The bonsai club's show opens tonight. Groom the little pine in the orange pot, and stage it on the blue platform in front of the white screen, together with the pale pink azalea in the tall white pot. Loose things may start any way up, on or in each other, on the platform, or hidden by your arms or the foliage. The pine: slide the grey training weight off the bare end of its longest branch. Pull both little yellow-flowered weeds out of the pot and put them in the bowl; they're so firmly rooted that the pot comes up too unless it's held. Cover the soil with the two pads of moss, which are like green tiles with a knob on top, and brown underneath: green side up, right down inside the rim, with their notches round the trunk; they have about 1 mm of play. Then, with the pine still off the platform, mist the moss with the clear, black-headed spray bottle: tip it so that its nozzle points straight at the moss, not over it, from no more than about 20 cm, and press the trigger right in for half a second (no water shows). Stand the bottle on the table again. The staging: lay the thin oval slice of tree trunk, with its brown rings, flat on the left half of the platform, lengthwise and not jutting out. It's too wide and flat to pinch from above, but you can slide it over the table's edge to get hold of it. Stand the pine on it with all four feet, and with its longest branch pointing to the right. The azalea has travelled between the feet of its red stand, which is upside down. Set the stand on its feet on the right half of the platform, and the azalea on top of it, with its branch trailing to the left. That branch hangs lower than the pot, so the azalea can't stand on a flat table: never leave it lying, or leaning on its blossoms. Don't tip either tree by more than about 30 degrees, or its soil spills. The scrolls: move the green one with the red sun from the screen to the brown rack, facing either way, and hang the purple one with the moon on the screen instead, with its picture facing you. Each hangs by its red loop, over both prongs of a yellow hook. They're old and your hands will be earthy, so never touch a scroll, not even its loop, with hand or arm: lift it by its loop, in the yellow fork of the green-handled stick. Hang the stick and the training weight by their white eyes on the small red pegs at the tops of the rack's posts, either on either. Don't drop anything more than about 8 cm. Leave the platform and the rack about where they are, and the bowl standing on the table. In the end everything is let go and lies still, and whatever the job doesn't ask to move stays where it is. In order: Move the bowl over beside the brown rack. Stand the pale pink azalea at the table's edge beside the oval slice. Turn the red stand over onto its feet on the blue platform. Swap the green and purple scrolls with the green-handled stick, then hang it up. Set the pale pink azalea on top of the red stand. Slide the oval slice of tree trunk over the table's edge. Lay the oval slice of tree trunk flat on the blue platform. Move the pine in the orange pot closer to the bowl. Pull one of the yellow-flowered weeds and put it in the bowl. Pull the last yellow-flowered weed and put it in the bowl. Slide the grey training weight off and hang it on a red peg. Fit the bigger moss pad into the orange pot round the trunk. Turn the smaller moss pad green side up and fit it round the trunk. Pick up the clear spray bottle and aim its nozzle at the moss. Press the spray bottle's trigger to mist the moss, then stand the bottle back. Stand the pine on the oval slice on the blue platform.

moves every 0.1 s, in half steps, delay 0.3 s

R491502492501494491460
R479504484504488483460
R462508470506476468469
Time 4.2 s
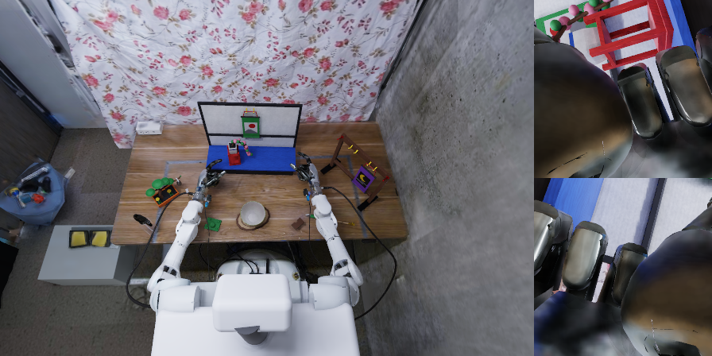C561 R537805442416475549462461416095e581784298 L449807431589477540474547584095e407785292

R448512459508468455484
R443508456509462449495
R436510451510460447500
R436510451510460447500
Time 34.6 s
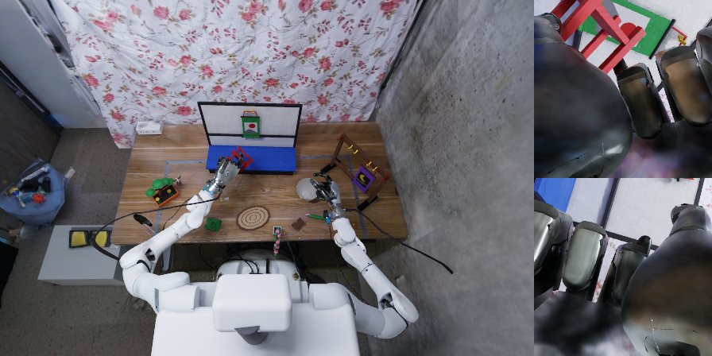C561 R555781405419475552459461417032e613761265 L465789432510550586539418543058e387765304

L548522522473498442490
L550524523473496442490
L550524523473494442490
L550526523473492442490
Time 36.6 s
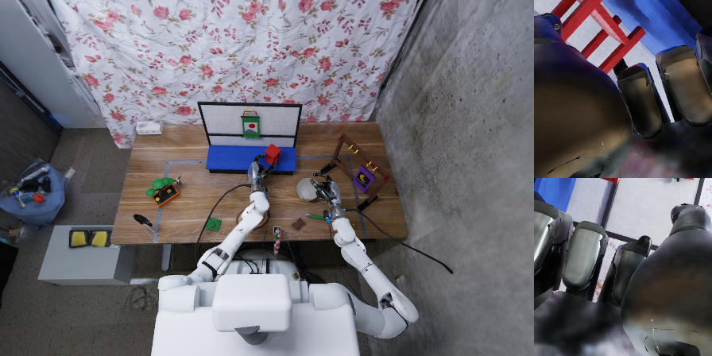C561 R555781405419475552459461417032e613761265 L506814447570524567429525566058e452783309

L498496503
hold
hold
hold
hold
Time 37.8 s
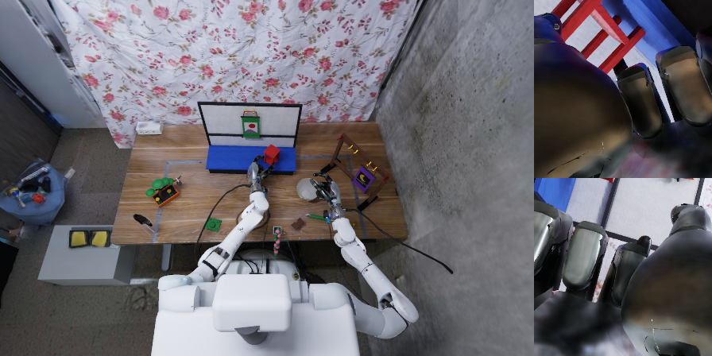C561 R555781405419475552459461417032e613761265 L506816448570524567429526565058e453782310

L498506499
L498506499
L498506499
L498504499
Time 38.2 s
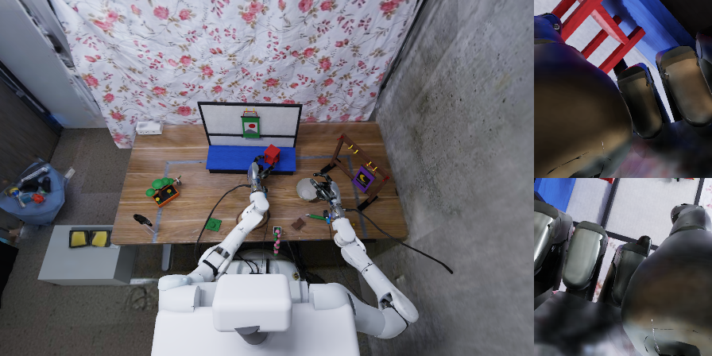C561 R555781405419475552459461417032e613761265 L506816448570524567429526565058e453782310

L498504499
L498504499
L498504499
L498504499
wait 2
L498502499500498500518
L498502499500498500518
L501502498500500500511
L503492502
L503492502
L502494501
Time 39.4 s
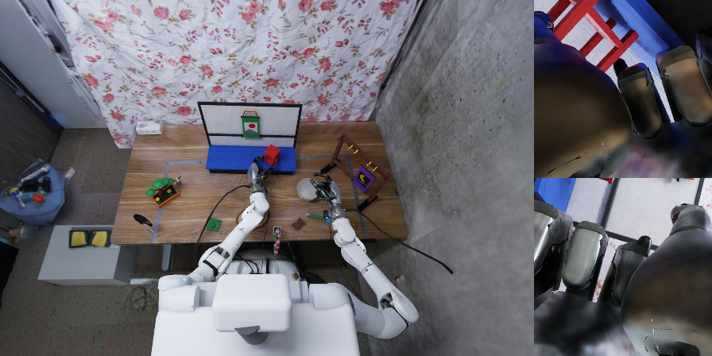C561 R555781405419475552459461417032e613761265 L505818448570525567428526565069e453782310

L502496501
L502496501
L502496501
L485492486
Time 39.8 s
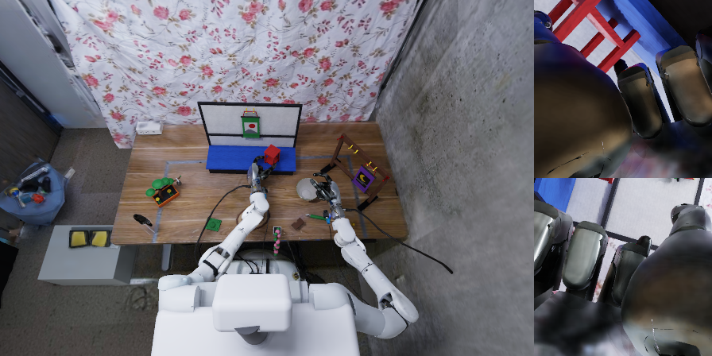C561 R555781405419475552459461417032e613761265 L506818448570524567428526565070e453782310

L469488470
L458492458
L453500455
L471504471
L487508487
L498506496
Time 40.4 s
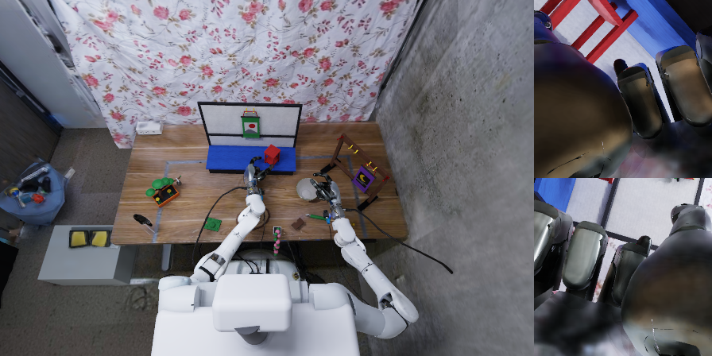C561 R555781405419475552459461417032e613761265 L501813443570524567429525565070e448786304

hold
hold
hold
hold
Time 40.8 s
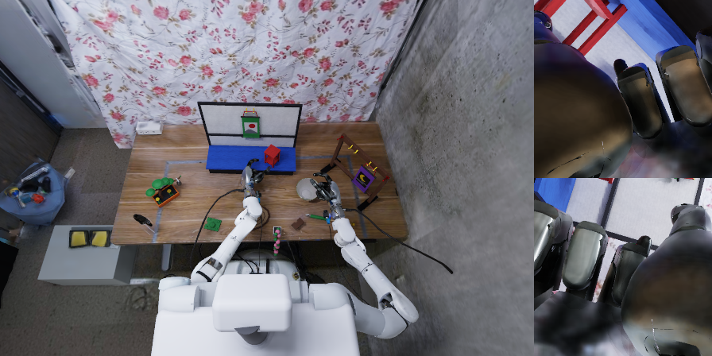C561 R555781405419475552459461417032e613761265 L498814441570524567429526565070e446788300

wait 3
R505508496498496492505 L483492489499502497500
R507516493498490484505 L465484480502504494500
R517532485496482469500 L427474462503506488500
R523544479495478456500 L402470448502508482500
R532550476493476448500 L378464438502508482500
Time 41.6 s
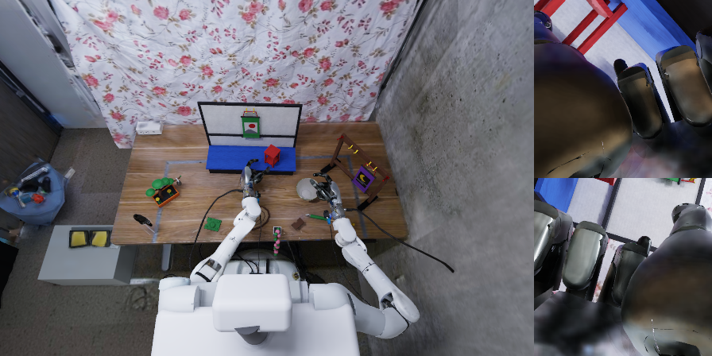C561 R555782405418476551460462417034e614760265 L498813440571524566430526566070e445789299

R533556471493474445500 L374462433503510481500
R535560472492474442500e510464495 L372460429503510481500e399496413
R535560472493474441500e505482489 L372460429503510481500e402486415
R540552476495480442500 L374460430504512483500
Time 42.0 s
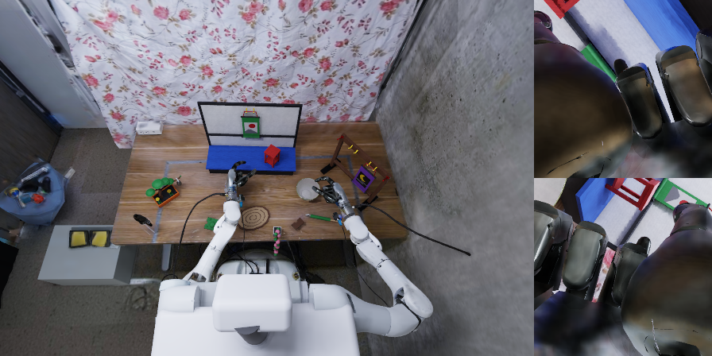C561 R559790400407507536464471411035e620747268 L478804430578511561439535571070e429793284

R535550475495480442500 L373460432504510483500
R530554469493480441500e504484493 L373462432502510482500
R528556468493480441500e502498489 L374462430502510482500
R527552470497484443500 L381464437502510482500
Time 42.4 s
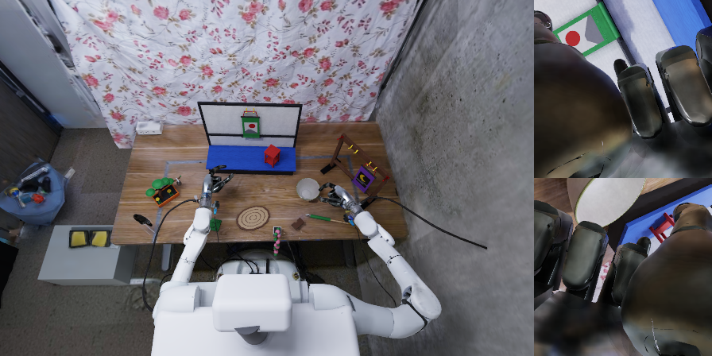C561 R566803394414548518470481406035e621740267 L454793417584496554452541578070e412791268

R526550471498486441500 L389468442501508484500
R523558465496486440500 L414480456500506488500
R520560463496488440500e500494514 L437490469500504493500
R517560463495490445500e499500521 L469498485
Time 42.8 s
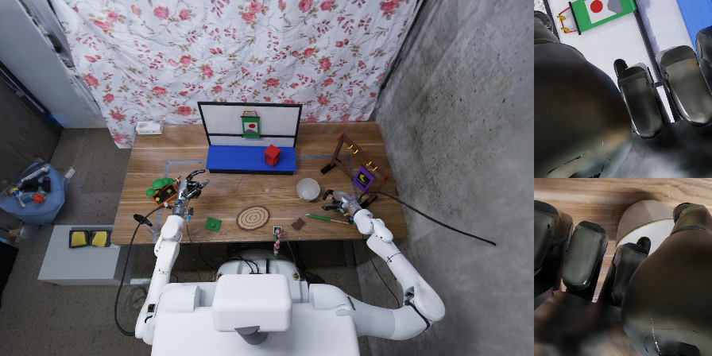C561 R573815388441581506476490404035e622737267 L431783404587481546466546582070e402785256

R510556466497492450500 L488502497
R507540474498494463500
R503532478499496473500e496498531
R503520485500498486500e498510513
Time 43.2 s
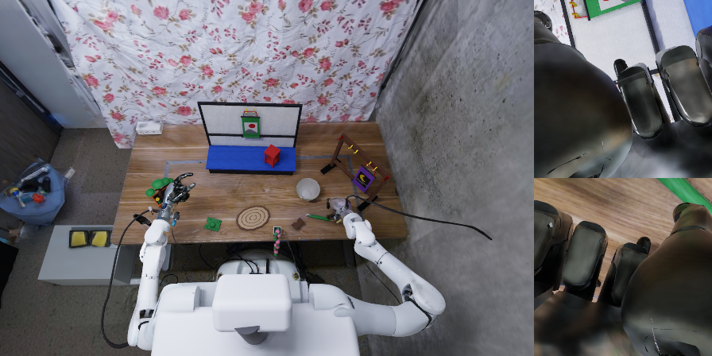C561 R580827382480598501479497402035e622734270 L420781399587477544470547583070e399782252

R495508492
R499500502
hold
hold
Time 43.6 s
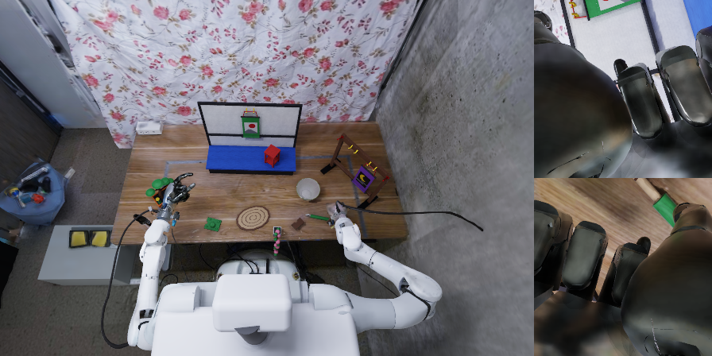C561 R581832378496600500481500402036e622732276 L420781399587477544470547583071e399782252

hold
hold
R498514499
R497528501
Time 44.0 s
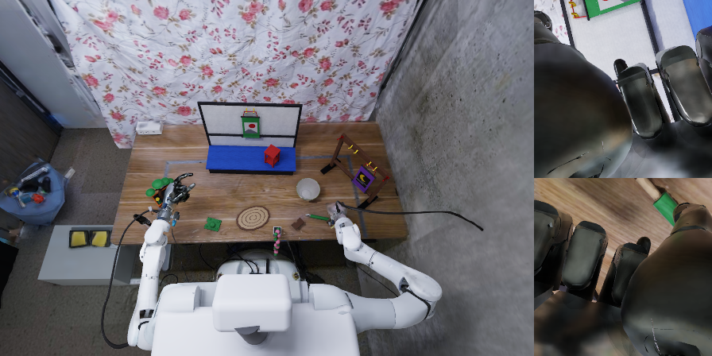C561 R581832379496600501482500402036e622732276 L420781399587477544470547583071e399782252

R499536497
R501536498e496548488
R500534500e492562476
R495536497
R497520501
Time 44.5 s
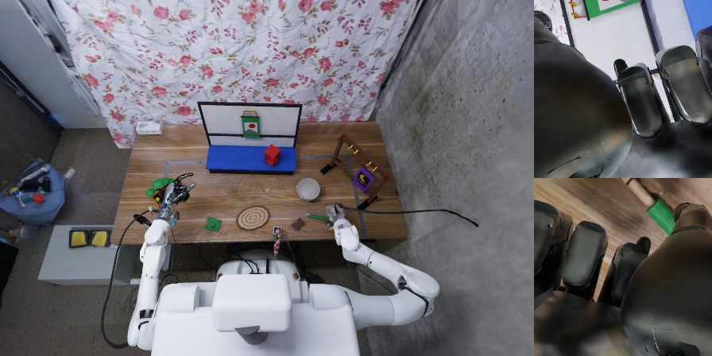C561 R581837379497600501482501402036e622735278 L420781399587477544470547583071e399782252

R500508500
hold
hold
hold
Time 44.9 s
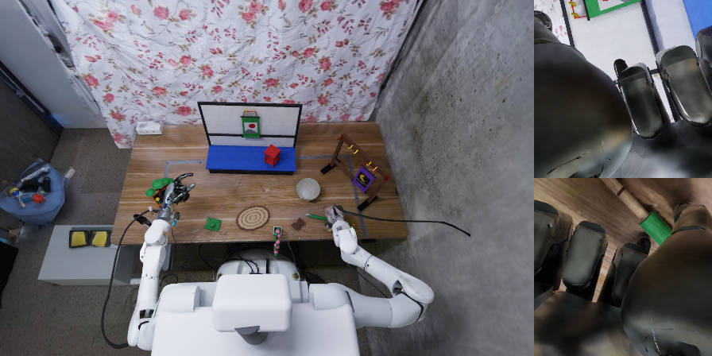C561 R580842379497600501482500402036e621743275 L420781399587477544471547583071e399782252

R498502499499500502463
R498502499499500502463
R500502500500500500490
R500502500500500500490
R500500500500500500490
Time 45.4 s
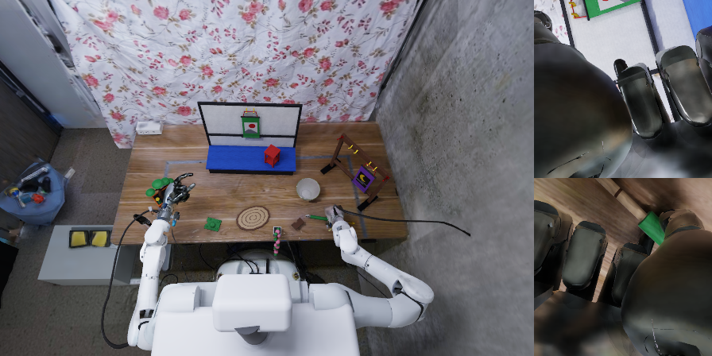C561 R580842379496600501482500402013e621743275 L420781399587477544471547583071e399782252

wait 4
R497480501
R497458501
R465438525505480496490
R434432543512464493490e500498507
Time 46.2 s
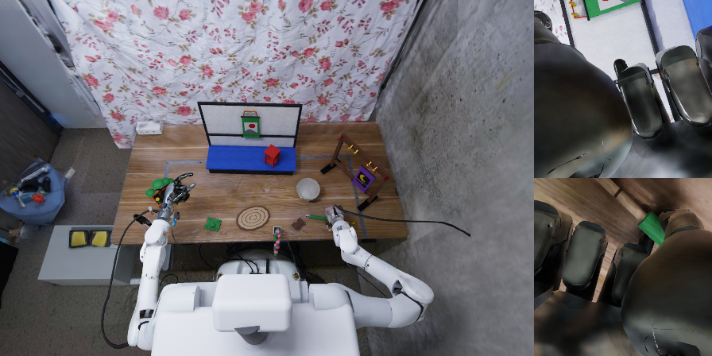C561 R580842379496600501481500402013e621742275 L420781399587477544471547583071e399782252

R411422557515454491490e498514511
R403418561515452491490
R398412569518448490490
R398414569519448489490e487544539
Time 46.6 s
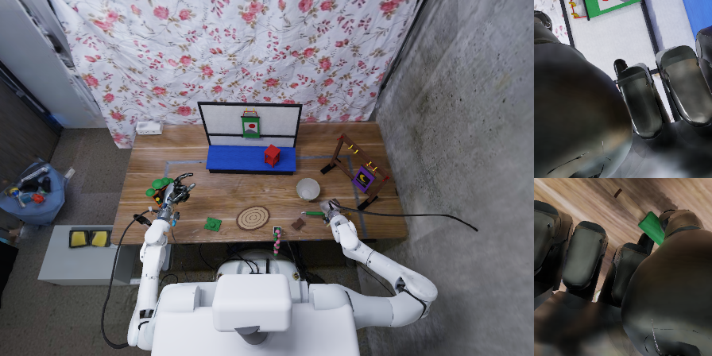C561 R572831383499600504499504400013e621738278 L420781399587477544471547583071e399782252

R399416571518450490490e477564547
R395416573517450492490
R398416577518450490490
R395418577518450490490
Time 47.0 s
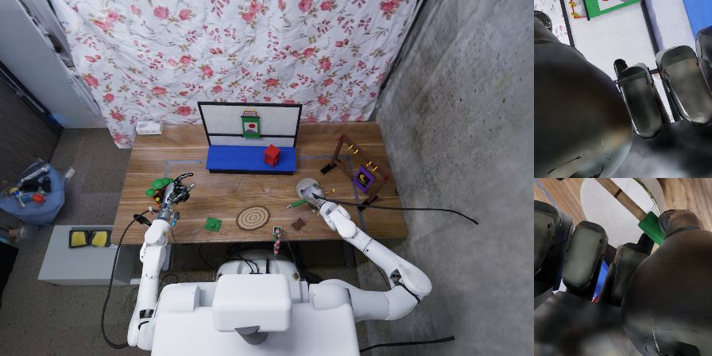C561 R551815395503599515536513408013e619743285 L420781399587477544471547583071e399782252

R393422576518450490490
R393422576518450490490
R392424575518448490490
R391426577518448490490
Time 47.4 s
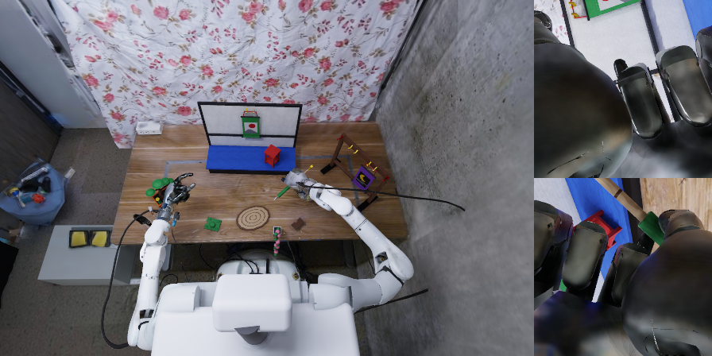C561 R532802407502597526564518425013e613752299 L420781399587477544471547583071e399782252

R391432577517450489490
R391434577518450488490
R397440571517454489490
R404444567514458490490
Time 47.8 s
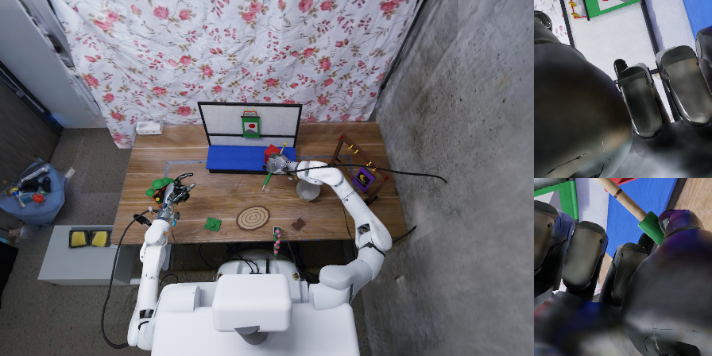C561 R507788423495592538590520461013e596749327 L420781399587477544471547583071e399782252

R430462552511468490490
R453472539507480493490
R482490520503492495490
R497496508
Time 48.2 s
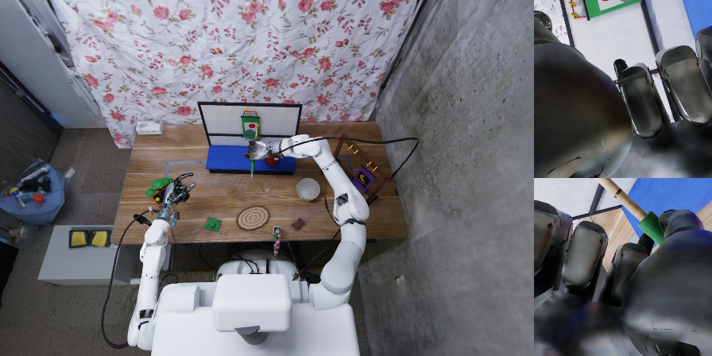C561 R486777436487588545598517495013e576734346 L420781399587477544471547583071e399782252

R502498504
R501498503
hold
hold
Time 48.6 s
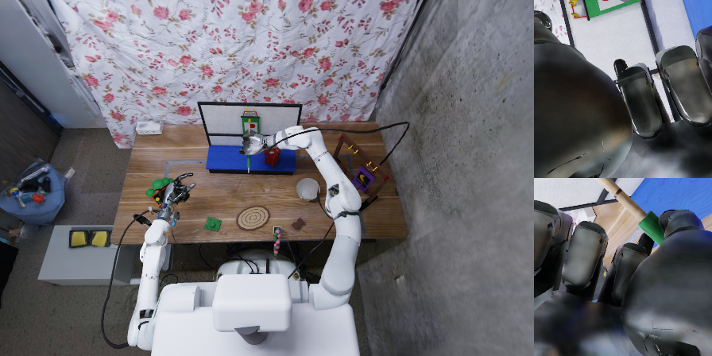C561 R482775439486588546599515502013e568726351 L420781399587477544471547583071e399782252

hold
R499496516501504491490
R498496532501508484490
R497492538500506488490
R501494539501504496490
R506488528
R503480514
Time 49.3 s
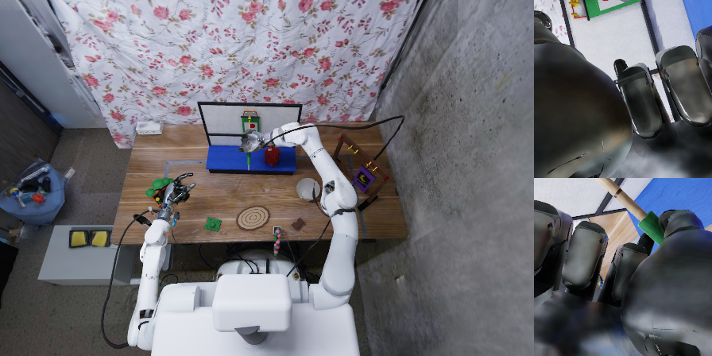C561 R481774443493588547600509499013e563723352 L420781399587477544471547583071e399782252

R499474504
R500474500
R501474498
R500472500
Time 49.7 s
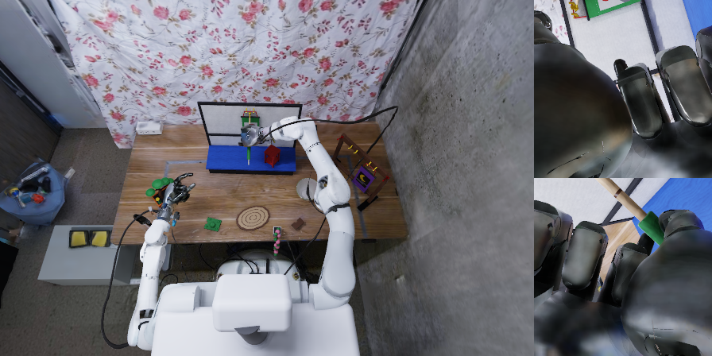C561 R482772448495588548600508497013e557717353 L420781399587477544471547583071e399782252

R500480500
R498492499
hold
hold
